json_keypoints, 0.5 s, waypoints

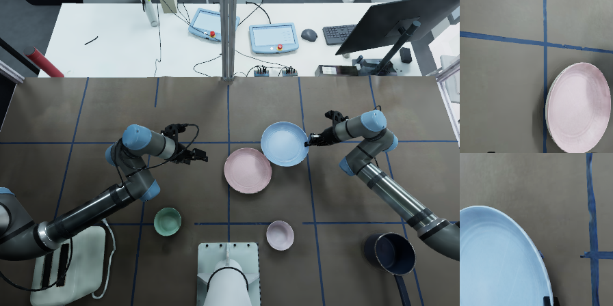R 556 -372 88, 3 50 -86, -5 -86 -50, 4. L 451 123 179, -1 -52 -86, -1 -86 52, 88. Camera 192 -5 1068, 31 0 -95, -1 -100 0
{"right": {"points": [551.6, -432.7, 191.9, 556.2, -362.0, 94.2, 555.0, -382.6, 82.2]}, "left": {"points": [451.5, 184.5, 282.2, 449.9, 76.4, 207.3, 451.3, 168.6, 151.6]}}

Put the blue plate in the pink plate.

{"right": {"points": [475.7, -261.6, 197.8, 464.4, -192.5, 99.8, 467.1, -209.6, 89.5]}, "left": {"points": [451.1, 184.8, 282.4, 449.8, 76.6, 207.5, 451.0, 169.4, 151.7]}}
